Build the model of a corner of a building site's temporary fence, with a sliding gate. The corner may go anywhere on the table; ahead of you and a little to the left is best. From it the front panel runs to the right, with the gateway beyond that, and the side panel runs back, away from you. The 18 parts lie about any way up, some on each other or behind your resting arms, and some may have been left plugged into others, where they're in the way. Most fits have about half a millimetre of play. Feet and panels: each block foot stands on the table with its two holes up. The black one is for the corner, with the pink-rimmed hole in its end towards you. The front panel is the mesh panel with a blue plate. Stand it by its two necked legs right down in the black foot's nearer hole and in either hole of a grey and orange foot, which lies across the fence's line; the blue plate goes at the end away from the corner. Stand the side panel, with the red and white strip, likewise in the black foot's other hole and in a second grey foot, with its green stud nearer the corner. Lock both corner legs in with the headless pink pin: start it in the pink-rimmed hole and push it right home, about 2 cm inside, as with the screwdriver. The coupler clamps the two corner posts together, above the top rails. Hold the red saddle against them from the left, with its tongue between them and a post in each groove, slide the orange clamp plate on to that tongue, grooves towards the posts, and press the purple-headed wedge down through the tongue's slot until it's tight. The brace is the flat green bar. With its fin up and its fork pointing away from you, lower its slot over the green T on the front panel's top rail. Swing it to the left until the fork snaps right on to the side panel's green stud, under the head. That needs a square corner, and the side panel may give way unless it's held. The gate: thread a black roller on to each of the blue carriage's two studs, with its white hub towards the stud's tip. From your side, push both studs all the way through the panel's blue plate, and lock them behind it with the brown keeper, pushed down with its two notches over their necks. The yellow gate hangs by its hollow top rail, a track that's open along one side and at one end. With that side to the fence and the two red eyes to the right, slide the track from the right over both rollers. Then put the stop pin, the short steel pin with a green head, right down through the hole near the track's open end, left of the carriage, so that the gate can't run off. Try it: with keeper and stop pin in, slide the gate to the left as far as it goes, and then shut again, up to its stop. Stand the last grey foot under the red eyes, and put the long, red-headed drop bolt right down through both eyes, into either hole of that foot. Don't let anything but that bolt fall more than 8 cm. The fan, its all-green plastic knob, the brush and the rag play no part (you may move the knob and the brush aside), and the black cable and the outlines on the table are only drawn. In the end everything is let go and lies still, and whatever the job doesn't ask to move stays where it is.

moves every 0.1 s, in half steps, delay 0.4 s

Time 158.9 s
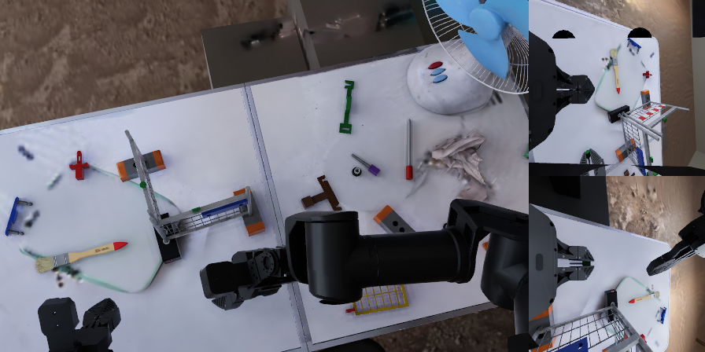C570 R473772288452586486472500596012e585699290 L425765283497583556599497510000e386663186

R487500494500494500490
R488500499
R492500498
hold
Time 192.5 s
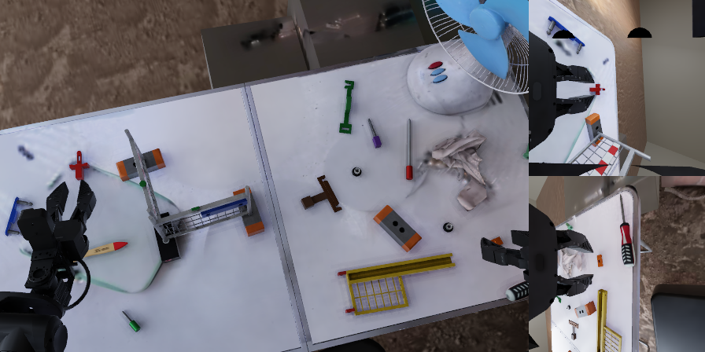C570 R611770316485588545403496474058e641632259 L400771344488550586599500513031e405701212

R511504490505488497500
R511506489502490499500
R506506491501494498500
R503504495
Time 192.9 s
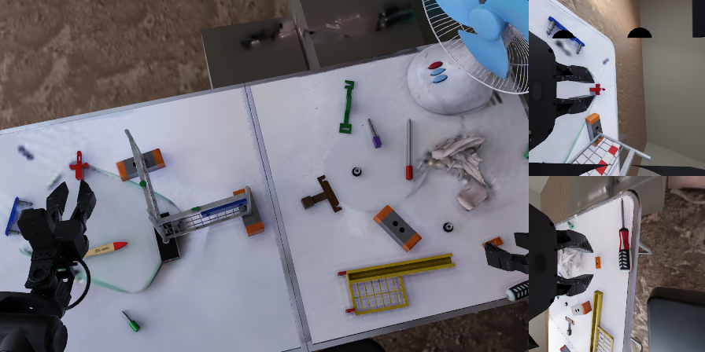C570 R613770315482587546406498467058e641631259 L400771344488550586599500513031e405701212

hold
hold
hold
hold
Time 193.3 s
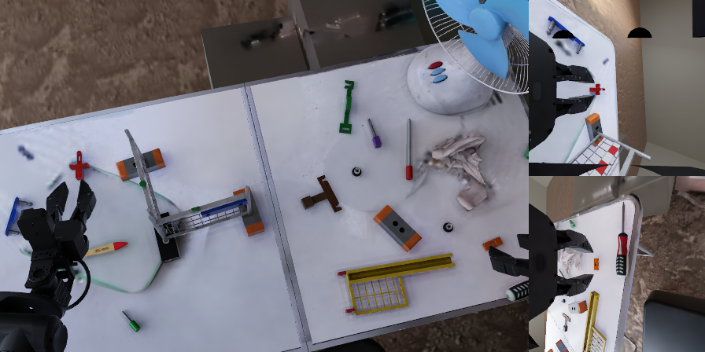C570 R615770313481586547408500461058e641631259 L400771344488550586599500513031e405701212

hold
hold
R496512507
R493524513
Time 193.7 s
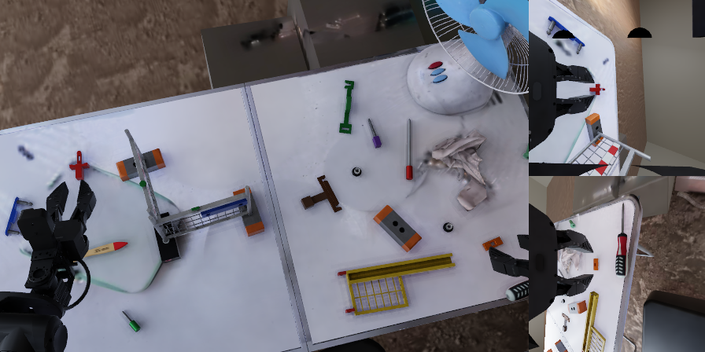C570 R615771313481586547408501461058e641632260 L400771344488550586599500513031e405701212

R492526516
R496514515
R498510516
R498510514
R496510514
R499506512
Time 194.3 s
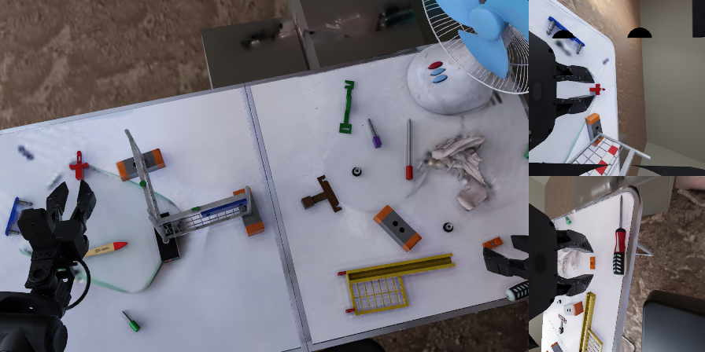C570 R613775314481587546408500461058e641635262 L400771344488550586599500513031e405701212

R499506512
R499506512
R498506514
R499504512
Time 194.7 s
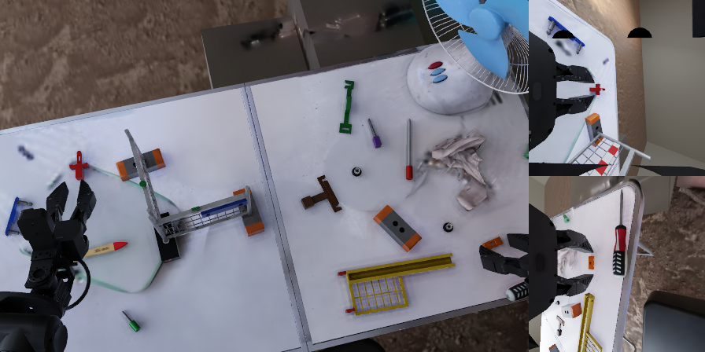C570 R613777315481587546408500461058e641638263 L400771344488550586599500513031e405701212

R499502510502500501460
R502500509500500500460
R502498507500502500460
R500500500500500500464
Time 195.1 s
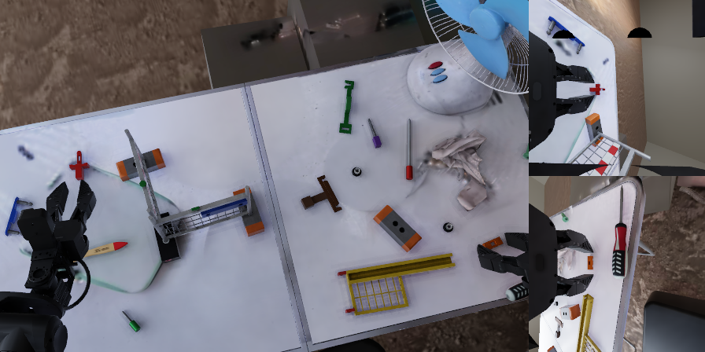C570 R612779316481587546408500461058e641639263 L400771344488550586599500513031e405701212

R500500500500500500464
R504504501500500500464
R504502501
hold
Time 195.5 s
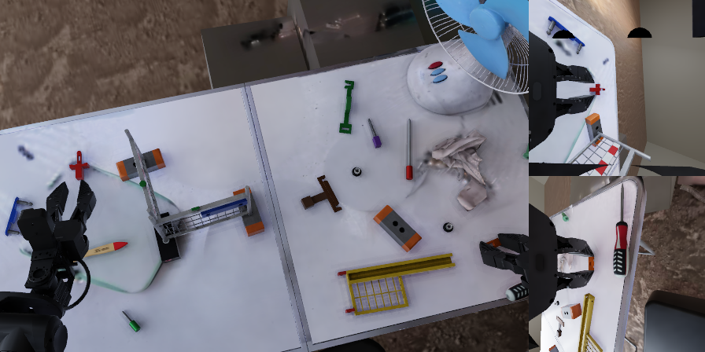C570 R611778316480587546408499461037e641639263 L400771344488550586599500513031e405701212

hold
hold
R502476501
R500452500498502499490
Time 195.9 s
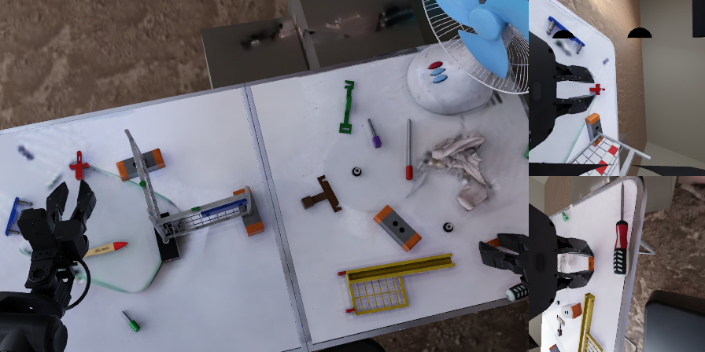C570 R611778316480586546408499461037e641639263 L400771344488550586599500513031e405701212

R473454507491512502490
R445468512484520506490
R423476517479522511490
R423478519477524510490
R418480522477526508490
R416482519477526508490
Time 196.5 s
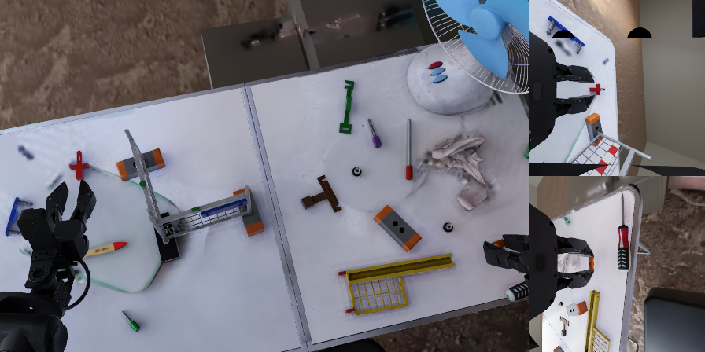C570 R610773315483589541406497467037e641634261 L400771344488550586599500513031e405701212

R414482519477526510490
R421482518477526510490
R423484519477526510490
R425484517477526508490
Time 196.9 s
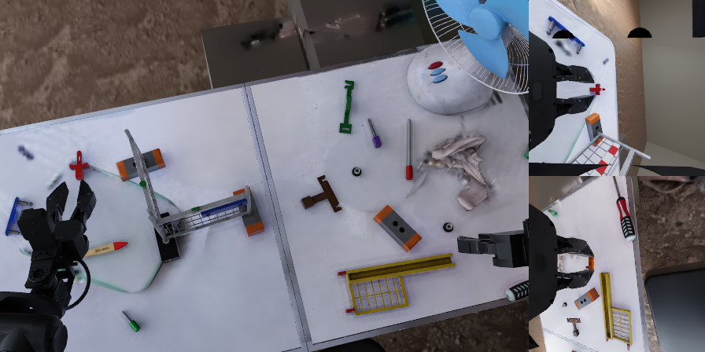C570 R596770315485595527401488488037e640637264 L400771344488550586599500513031e405701212

R423486517477526508490
R421486516477526510490
R421490516477526510490
R425490517477526508490
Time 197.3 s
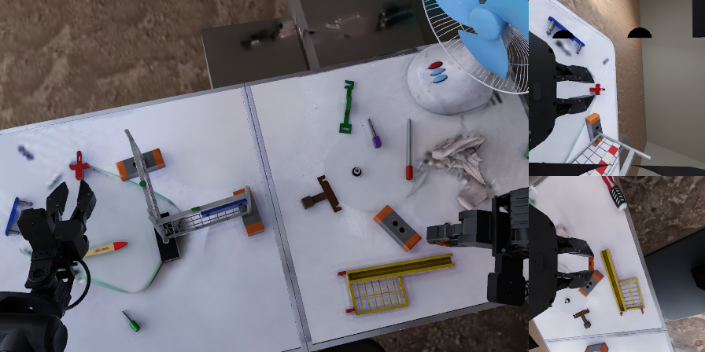C570 R581768316483598511402482511037e638645270 L400771344488550586599500513031e405701212

R424492515477528510490
R424494515477528510490
R426496514475526508490
R424494513475526508490e471558517
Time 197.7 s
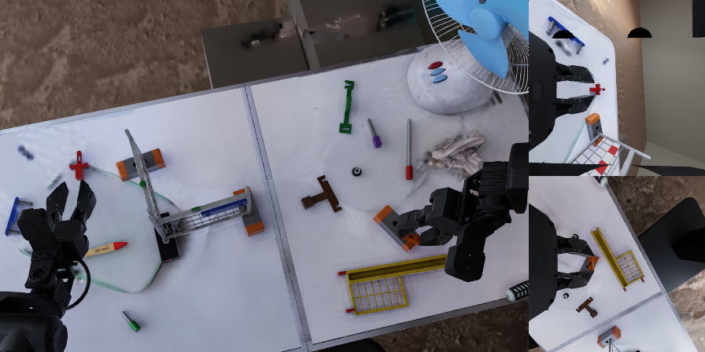C570 R566766317478598496408481534037e635654276 L400771344488550586599500513031e405701212

R424492515475528510490e472558513
R424498507473530509490
R434500505475526508490
R440496507481520508490
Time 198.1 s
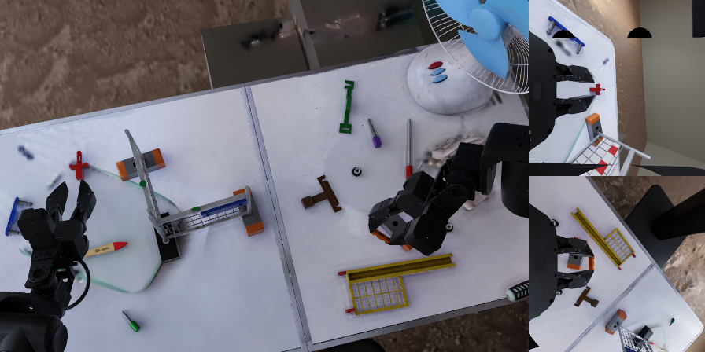C570 R552765319471594483418484554037e630663282 L400771344488550586599500513031e405701212

R453494512486518505490
R471494509493510504490
R477494508495508505490
R475494508493508504490
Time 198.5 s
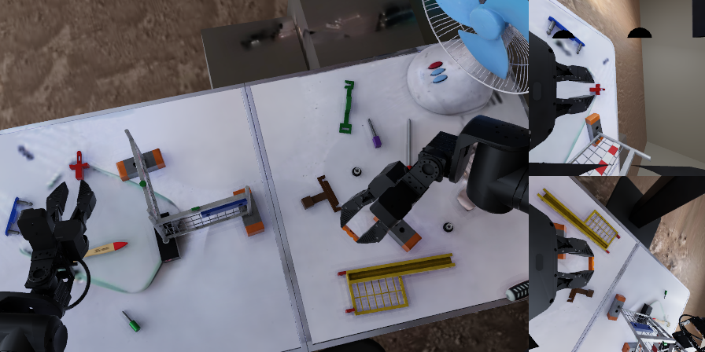C570 R538765319462588473430492571037e624672284 L400771344488550586599500513031e405701212

R473494507493508502490
R479494509495508503490
R481494508495506503490
R486496507496504501490
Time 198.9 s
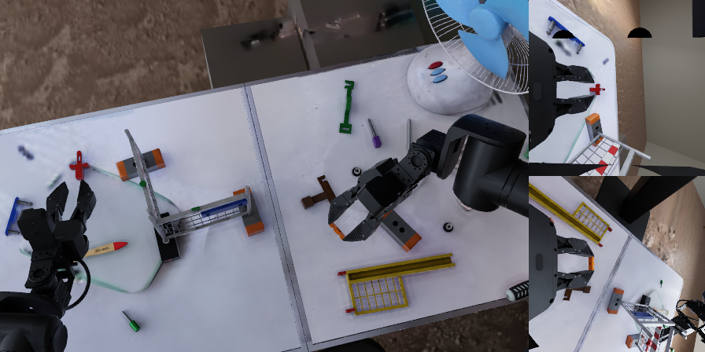C570 R532765320457585470437496577037e621675286 L400771344488550586599500513031e405701212

R486494507498504501490
R485494509497506503490
R483494508497506503490
R488496505
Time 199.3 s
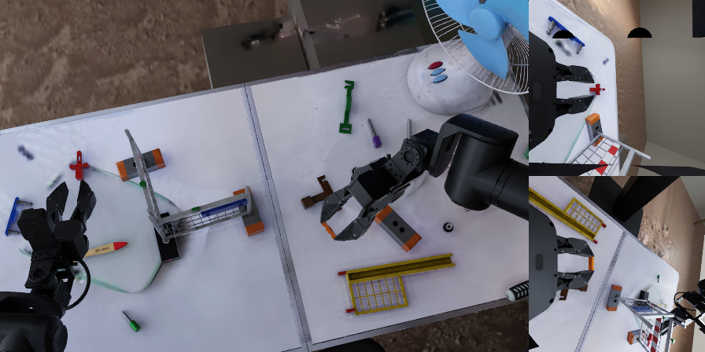C570 R529765320455583468440499580037e619677287 L400771344488550586599500513031e405701212

R495496505
R497494505
R497494505
R497494503
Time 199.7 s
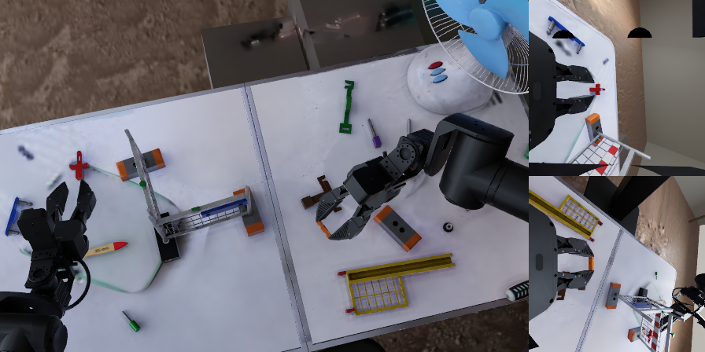C570 R526765320453582467443501582037e618678287 L400771344488550586599500513031e405701212

R497494503
R497496505
R497496505
R498496506
R497494503
R497494503
R497494503
R498496506
R498496506
R499496504
R499496504
R499496504 L501508513
R499496504 L500514523
R499496504 L500514525
R499498504 L496510515
L497508512
L499508512
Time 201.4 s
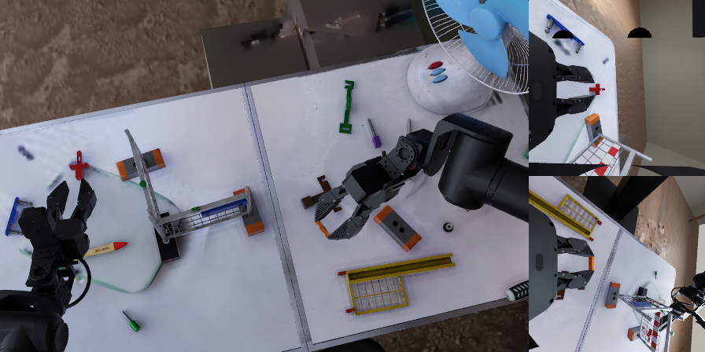C570 R526765321453582467443501582037e618678287 L400773346489550586599500513031e406701213

L499506512
L497504510
L498504508
L499504510
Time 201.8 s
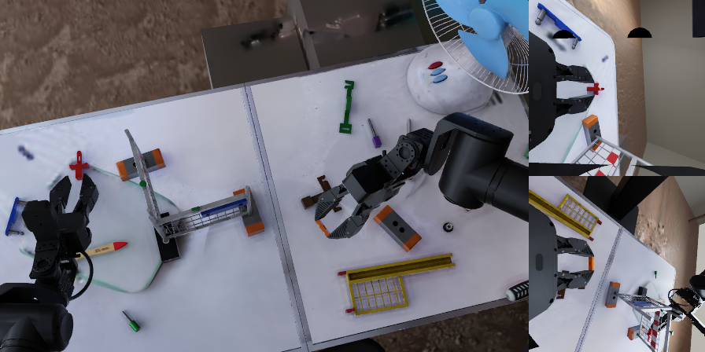C570 R526765321453582467443500582037e618678287 L400775349488551586599500513031e408703217

L499504510
L498502508
L497502503500500500469
L500500500500500500469
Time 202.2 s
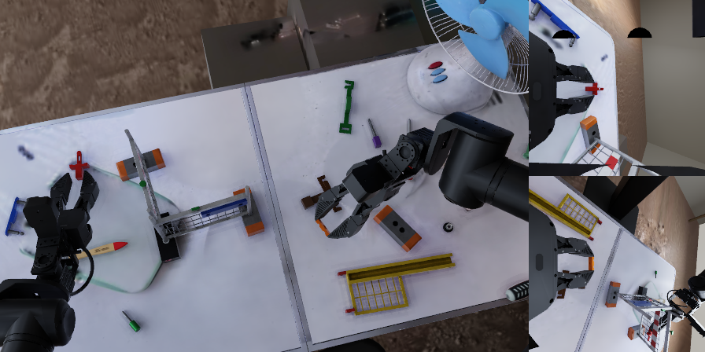C570 R526765321453582467443500582037e618678287 L399776351488551586599500513031e410703219

L500500500500500500477
L500500500500500500489
L500500500500500500489
L500500500500500500489
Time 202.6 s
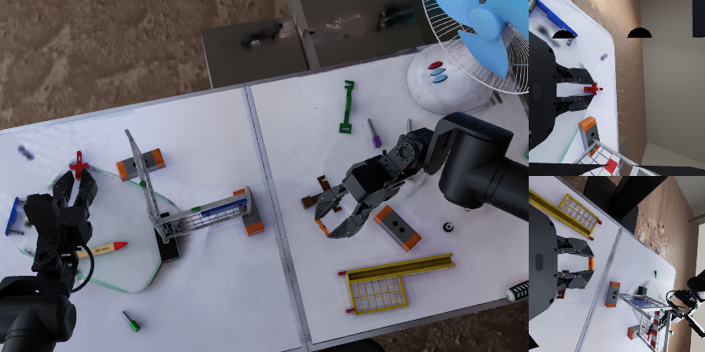C570 R526765321453582467443500582037e618678287 L399776352488551585599500513018e411704221

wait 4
R477458502497504503490 L501476498
R455416505496508509490 L501450498
R452406510497506510490 L508450492502510501490
R463424509498504508490 L519466484502520501490
R464432505498504508490 L518480478500522500490
R479456503499504504490 L512488485498514499490
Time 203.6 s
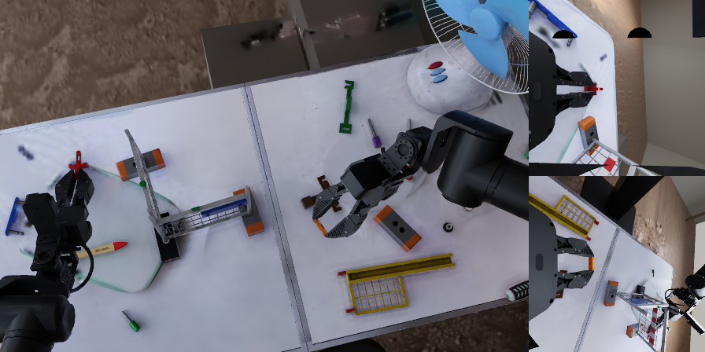C570 R523760321451580467445501584037e618678288 L399774352488551585599500514013e409702220

R478456505499504504490 L511490489500512500490
R472446503497506505490 L516490488500514500490
R463430507498506508490e495502505 L510486484500514500490
R476454504500502506490e496506501 L509490490500510500490
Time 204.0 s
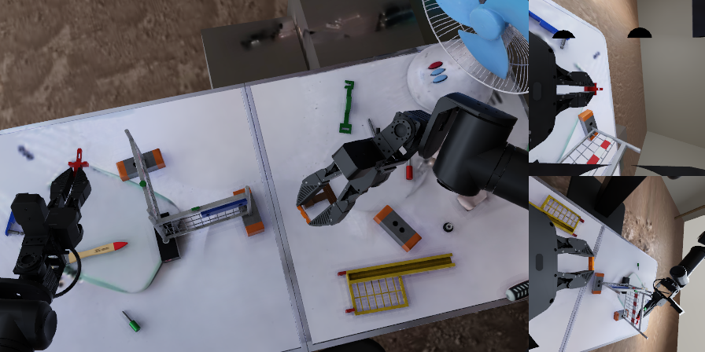C570 R515745322445577467448500585037e618675289 L401767349498550586600500503013e404698215

R473456499498502506490 L509492490500510500490
R469450498495506505490 L514490487500514500490
R460432502498506508490 L510484486499516502490
R476458504500502506490 L506488493501510502490
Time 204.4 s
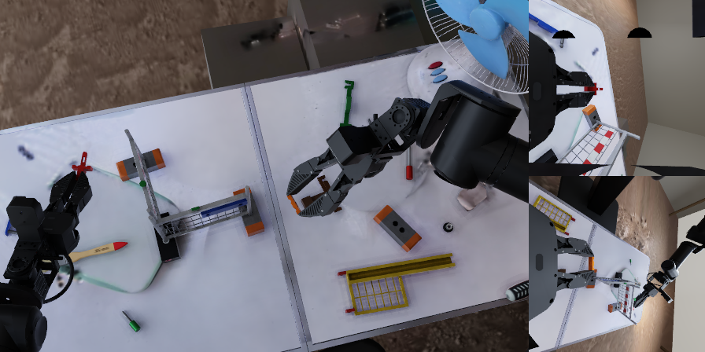C570 R510734324441574468451499587037e618674290 L404765347506550586600499494013e401696213

R464474505498504508490 L512484487502516501490
R445476506493510511490 L524480473500526500490
R451478506496508509490 L512482478499520502490
R451502506496508509490e470534502 L514480485500518500490
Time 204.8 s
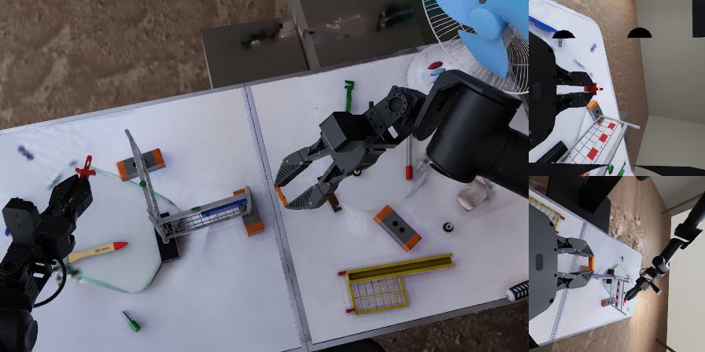C570 R504724324437571469454499589037e616674292 L406763344513551585599500485013e399694212

R440520509493510511490e463546500 L520482478500522500490e494494490
R435532502491510512490 L516478477502524501490e494494490
R436534506493510513490 L516478477500522500490
R437538504493510513490 L514480477500522500490
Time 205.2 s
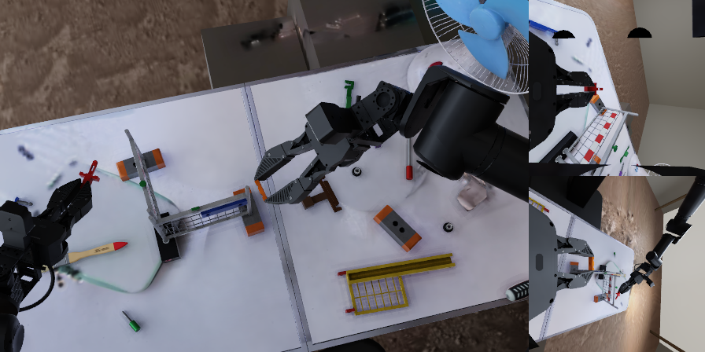C570 R495720326431566470459498591037e611677294 L409760340525551582596500471013e397691210

R435542502491510512490 L516476477500524500490
R459530497492506506490 L508488484500516500490
R485518494 L510482480499522502490
R499508498 L523476467500532500490
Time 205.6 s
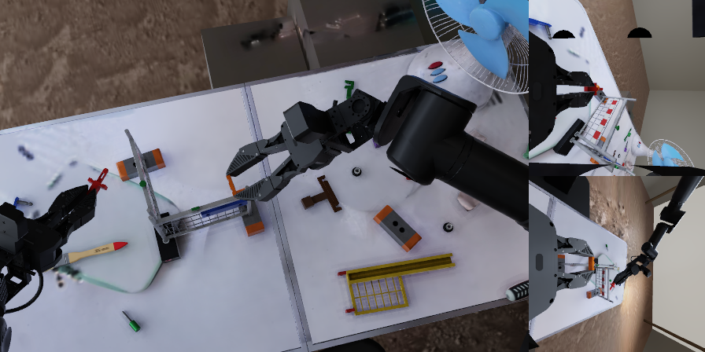C570 R482724328423558473466499594037e604685294 L414756336539551577589499455013e396689209

R501506498 L521466466502536501490
R501506498 L522470464499536502490
R501506498 L520470470499532502490
R501504498 L520472472502530501490
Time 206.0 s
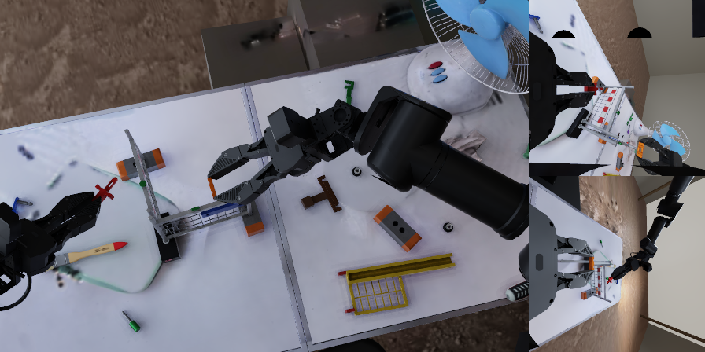C570 R475728328420554474469501595037e599690293 L418752331552551569580499440013e394687210

R501504498 L519478474502528501490
R501504498 L518480478500526500490
R501504496 L516480479500524500490
R501504496 L513480481500522500490
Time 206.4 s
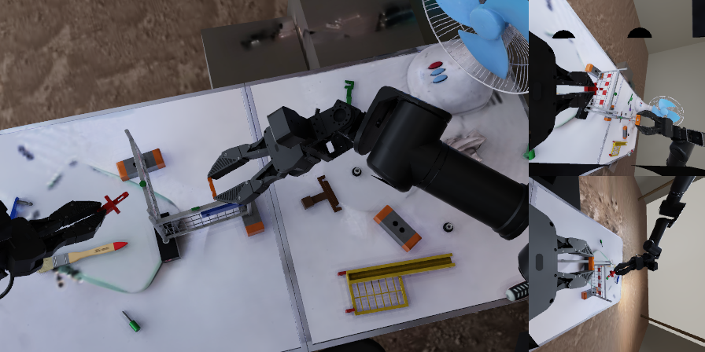C570 R475728328420554474469501595037e598690293 L423746323567551553563499422013e394685212

R501504496 L509488488500512500490
R501504496 L508490492502510501490e505508505
R501504496 L510492486500512500490e507510506
L509488490501512498490
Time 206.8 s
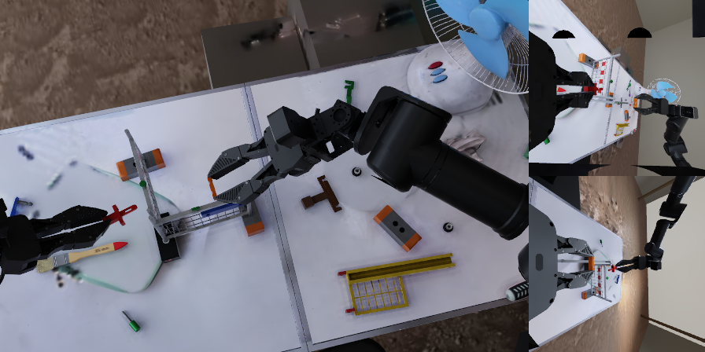C570 R475728328420554474470501595037e598690293 L427742318576551540547499412013e394685216

L506492491500510500490
L505492495502508501490
L506492493500508500490
L506494493500508500490
